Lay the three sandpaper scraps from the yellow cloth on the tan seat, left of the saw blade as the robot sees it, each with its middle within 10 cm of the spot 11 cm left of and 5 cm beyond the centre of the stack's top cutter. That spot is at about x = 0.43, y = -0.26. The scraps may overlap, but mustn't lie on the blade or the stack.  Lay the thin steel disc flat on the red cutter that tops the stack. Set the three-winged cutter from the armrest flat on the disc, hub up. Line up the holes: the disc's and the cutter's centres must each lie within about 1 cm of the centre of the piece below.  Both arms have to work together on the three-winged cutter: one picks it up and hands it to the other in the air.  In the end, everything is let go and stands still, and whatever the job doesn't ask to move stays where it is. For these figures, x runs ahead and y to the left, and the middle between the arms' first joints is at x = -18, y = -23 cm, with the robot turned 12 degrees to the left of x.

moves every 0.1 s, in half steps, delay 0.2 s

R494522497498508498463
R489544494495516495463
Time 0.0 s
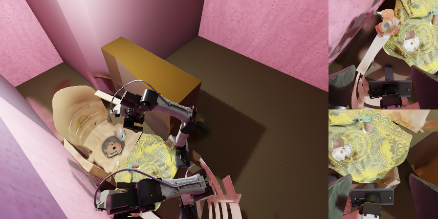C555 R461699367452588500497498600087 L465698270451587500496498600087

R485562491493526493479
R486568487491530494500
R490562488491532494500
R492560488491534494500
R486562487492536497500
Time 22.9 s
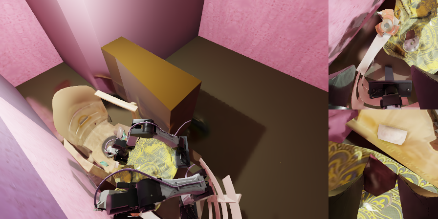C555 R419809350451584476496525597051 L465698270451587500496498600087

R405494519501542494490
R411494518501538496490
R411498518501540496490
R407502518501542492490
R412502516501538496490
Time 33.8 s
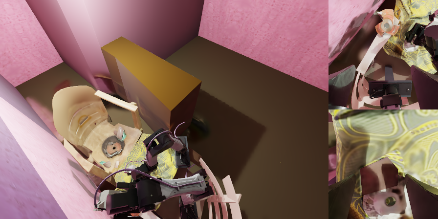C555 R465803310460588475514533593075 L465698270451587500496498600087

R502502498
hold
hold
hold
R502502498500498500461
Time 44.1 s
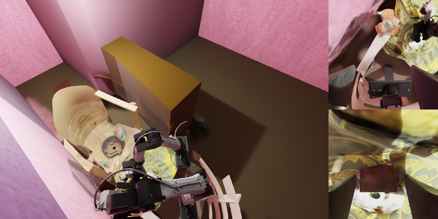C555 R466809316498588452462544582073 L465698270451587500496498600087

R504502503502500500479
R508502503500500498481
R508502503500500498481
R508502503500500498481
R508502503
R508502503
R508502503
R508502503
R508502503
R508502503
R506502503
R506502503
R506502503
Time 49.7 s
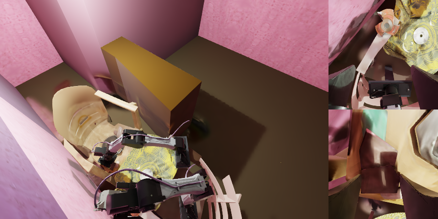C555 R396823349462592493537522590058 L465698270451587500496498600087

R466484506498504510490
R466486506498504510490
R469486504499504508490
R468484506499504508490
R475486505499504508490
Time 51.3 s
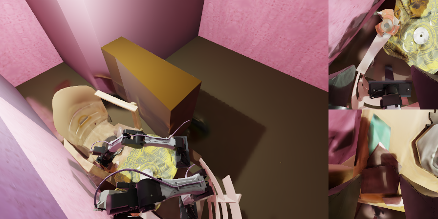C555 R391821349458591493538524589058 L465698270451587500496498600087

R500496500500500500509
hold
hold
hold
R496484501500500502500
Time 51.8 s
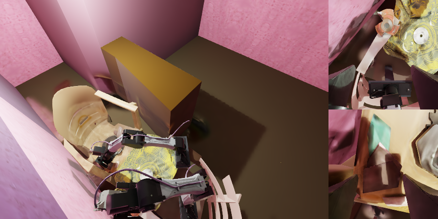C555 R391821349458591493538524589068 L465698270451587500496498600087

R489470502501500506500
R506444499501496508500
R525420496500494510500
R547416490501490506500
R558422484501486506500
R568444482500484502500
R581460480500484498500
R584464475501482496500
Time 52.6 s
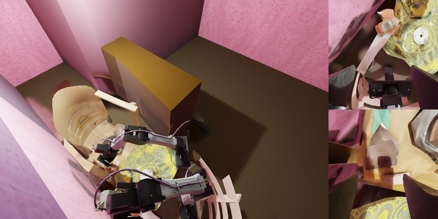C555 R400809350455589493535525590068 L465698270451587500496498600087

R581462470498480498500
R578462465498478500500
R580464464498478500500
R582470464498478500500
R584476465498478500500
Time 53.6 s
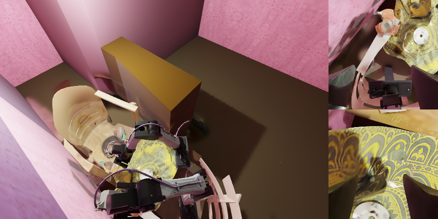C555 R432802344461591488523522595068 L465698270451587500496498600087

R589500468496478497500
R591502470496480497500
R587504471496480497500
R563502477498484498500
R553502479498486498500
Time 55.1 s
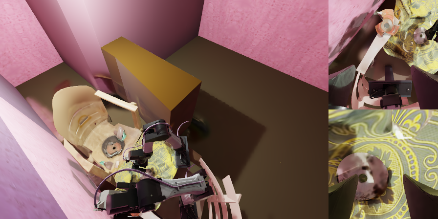C555 R462804336466592482508521597068 L465698270451587500496498600087

R518496489498492500500
R516496491498492500500
R514496490498492500500
R514496490498494500500
R514496490498494500500
R512498492498494500500
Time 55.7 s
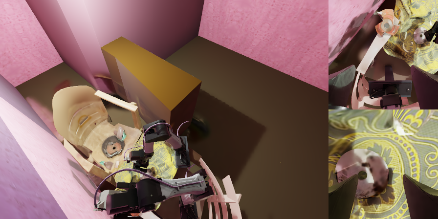C555 R464805336467593482507521597068 L465698270451587500496498600087

R507498495
R505500497
hold
hold
hold
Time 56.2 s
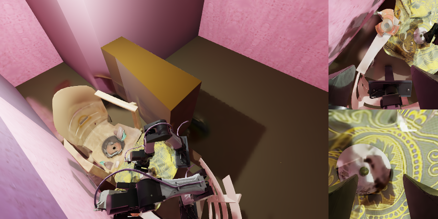C555 R465804335467592480504522597068 L465698270451587500496498600087

hold
hold
R505512497501498496486
R507522493501498492486
R510530492502498490492
R510534492502498488500
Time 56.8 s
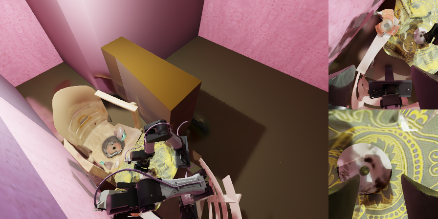C555 R466804335468592480503522597059 L465698270451587500496498600087

R501528492501498492500
R493520493
R492514497
R492512499
R490510498
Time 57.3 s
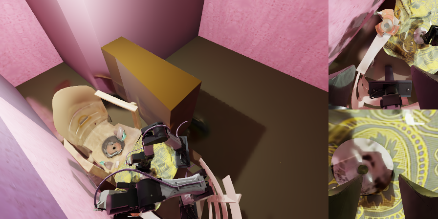C555 R469808333473594480502521598055 L465698270451587500496498600087

R492516497501502496500
R496522497501502494500
R503522496501500492500
R505520497501500494500
R500516498
R504514499
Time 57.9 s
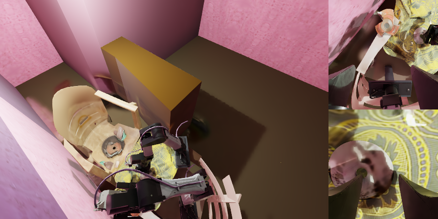C555 R468810333474595481502521598055 L465698270451587500496498600087

R504512499
R502508498
R502508500
R502508500
R502506500
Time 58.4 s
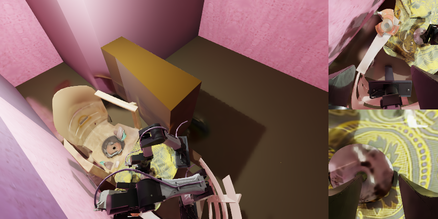C555 R468811333475595481502520598055 L465698270451587500496498600087

R502504500
hold
hold
hold
hold
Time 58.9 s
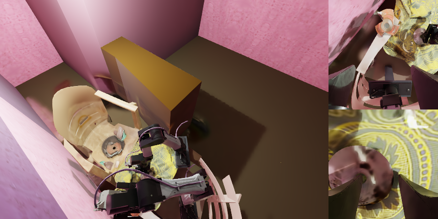C555 R468812333475595481502520598055 L465698270451587500496498600087

R502500500500500498466
R502500500500500498466
R502502500502500500478
R502502502502500500478
R502502502502500500478
hold
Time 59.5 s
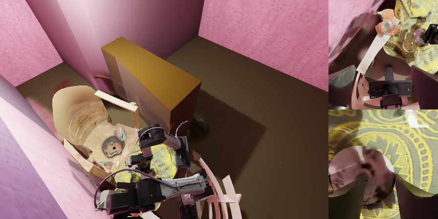C555 R468812333476595481502521598044 L465698270451587500496498600087

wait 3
R497484504499502506490
R493466507498504510490
R473454526497506514490
R447448543499508516490
R441454546499508516490
R428466550501504514490
R415474552503502515490
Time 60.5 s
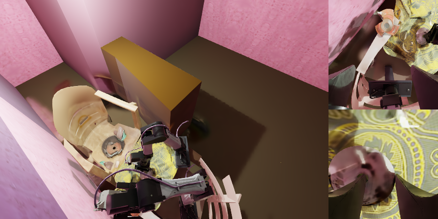C555 R466808337473595482506520598044 L465698270451587500496498600087

R406480560504502513490
R435488543502498509490
R447496545503498505490
R444498551
R426496562503500505490
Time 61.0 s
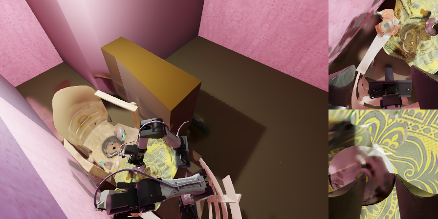C555 R454806346468594485509518598044 L465698270451587500496498600087

R441492546501500506490
R443492544501498506490
R442496550502500502490
R426498562504500503490
R440492548503500507490
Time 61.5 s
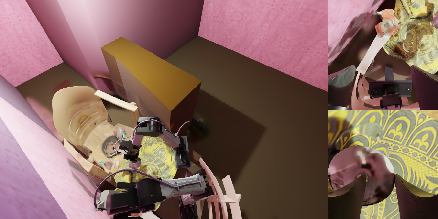C555 R443807355469594488510516598044 L465698270451587500496498600087

R442492550503500507490
R441494556
R427496568503502505490
R444492553503502505490
R444492551503500505490
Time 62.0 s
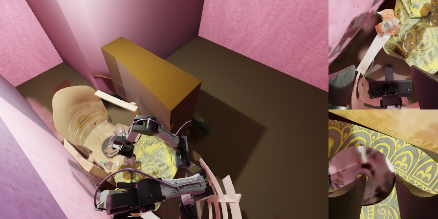C555 R433808363469595490512514598044 L465698270451587500496498600087

R440494558506500503490
R431496567505502505490
R446492559505502505490
R454492552505502505490
R461492548506502503490
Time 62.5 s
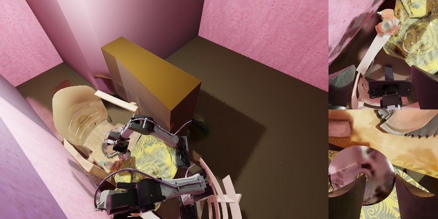C555 R422809372469595492514513598044 L465698270451587500496498600087

R461494546506502503490
R465492546506502503490
R470492543505502505490
R474492540503502505490
R479492537
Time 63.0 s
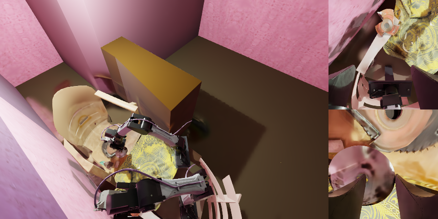C555 R415810377468595494515511598044 L465698270451587500496498600087

R479490535
R477490534
R477490534504502503490
R482490531
R487490526
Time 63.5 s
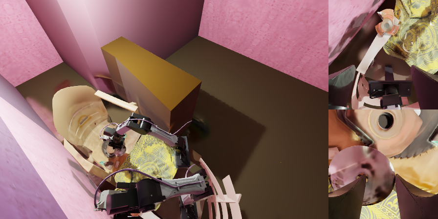C555 R413810380468595494515511598044 L465698270451587500496498600087

R491490525
R492490523
R492490523
R492490523
R492492521
R497494514
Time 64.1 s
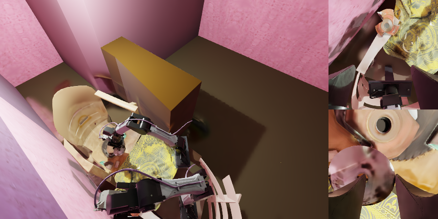C555 R411810381468595495516511598044 L465698270451587500496498600087

R499498506
hold
hold
hold
R485506505501500504490
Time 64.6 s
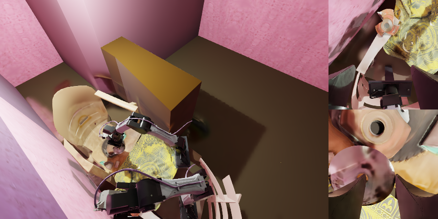C555 R411809384467594496516510598044 L465698270451587500496498600087

R472514511501500508490
R454528520500500512490
R449534523499500514490
R458530521500500512490
R465526516498500510490
R468522510496500509490
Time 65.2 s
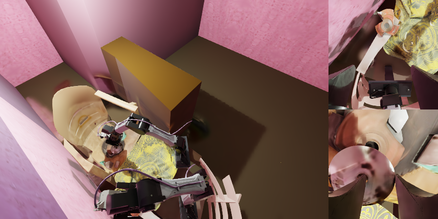C555 R404814387462592498516509598044 L465698270451587500496498600087

R468520508496500509490
R475518505497498508490
R477514502497498508490
R480512500497498508490
R486506499495498505490
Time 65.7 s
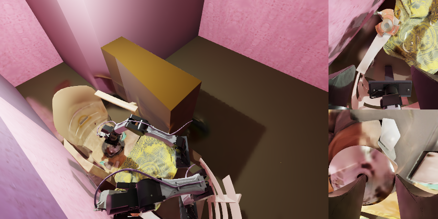C555 R399819390459591499516509598044 L465698270451587500496498600087

R490502498495498505490
R492506497495498503490
R495512495
R495516495
R497516493
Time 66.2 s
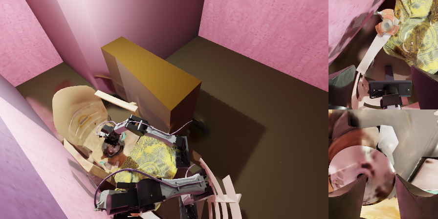C555 R397820391457590499516509598044 L465698270451587500496498600087

R495510495
R497508493
R499504496
R499504496
R499504494
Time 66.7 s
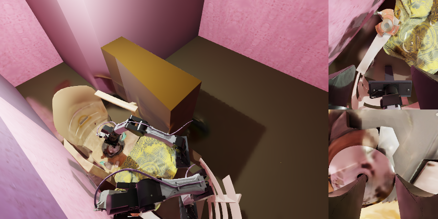C555 R397822391457590498516509598044 L465698270451587500496498600087

R499504494
R501504496
R503504496
R503504496
R503504496
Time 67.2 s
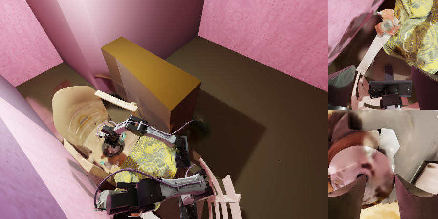C555 R396822391456590497515510598044 L465698270451587500496498600087

R503504496
R505504497
R503504496
R505504497
R505504497
R505504497
R505504497
R504504499
R504504499
R504504499
R504504499
R504504499
R504504499
R504504499
R504504499
R504504499498502498514 L498514500500502498475
R504504499498502498508 L496528501501502496475
R498496500500500500506 L491550502502506490486
R495488505502502500500 L493562505502508488500
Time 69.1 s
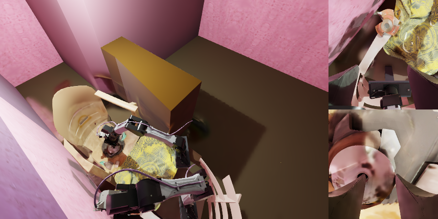C555 R396822391456589496515511598049 L464699270452588500496498600069

R482460509505502507500 L493562505502508488500
R469432513506502511500 L495560507504510491500
R463414515507502516500 L494550509503510492500
R466388508508500522500 L496548509504510491500
R468360498509498530500 L494548509503510492500
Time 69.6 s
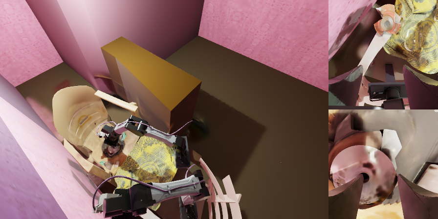C555 R396822390456589496515512598052 L462712270459591503498496600063

R465340493510496536500 L492552511504510491500
R460362499509496530500 L496538509503508492500
R479380480505494527500 L494540511504508491500
R503398462505490527500 L492544511503510492500
R522398445504488525500 L490554510504510489500
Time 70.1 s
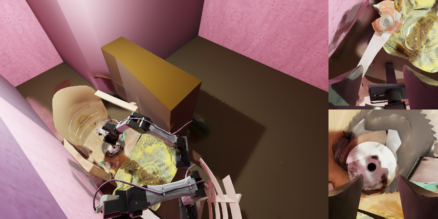C555 R396808390444583497512511599052 L461719270462593504500495600063

R504400458504490523500 L494544511504510491500
R499394461505490527500 L494544511504510491500
R505392460505490529500 L494546511504510491500
R519392451505488529500 L492554513504510489500
R503402460505490525500 L496546511504508491500
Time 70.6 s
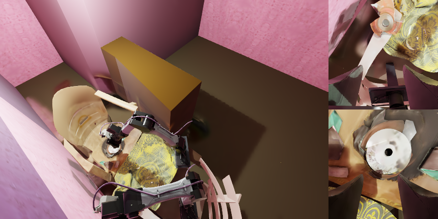C555 R405801381438578494506513599052 L460726270466594506503494600063

R505404460505490525500 L496546511506510491500
R512404457505488527500 L494546511506510491500
R524400449505488529500 L494554513506510489500
R507408461503490527500 L498546512504508491500
R510410459504490525500 L498546512504508491500
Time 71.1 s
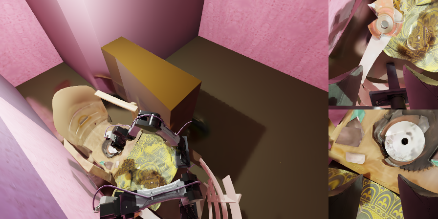C555 R413792372431571490498513599052 L458734271471595508505493600063

R516410456503490527500 L494546511504510491500
R526404446503488529500 L494556511504510489500
R510412459503490527500 L498546512504510489500
R512416459504492525500 L499546514504510489500
R520416457503492527500 L496548513506510491500
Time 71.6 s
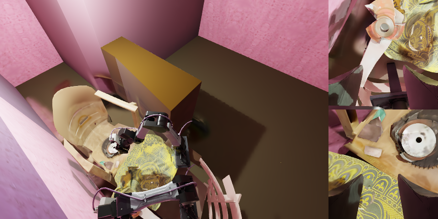C555 R422783362424563484489511599052 L456742271476597510507491599063

R530410447503490529500 L496556513506510489500
R515418462502494525500 L500546512506508489500
R515422462502494525500 L500544512504508491500
R522420457499494526500 L497548514504510491500
R532414449499494528500 L497556514504510489500
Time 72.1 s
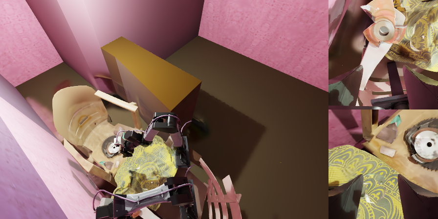C555 R429774353419555479480509598052 L455750271481597512509490599063

R517424462500498524500 L502548513504508489500
R519426465500498524500 L502546513506508491500
R525426462502498525500 L500546512506510491500
R532420457501498527500 L499554514506510489500
R518426469500500524500 L502548513504508489500
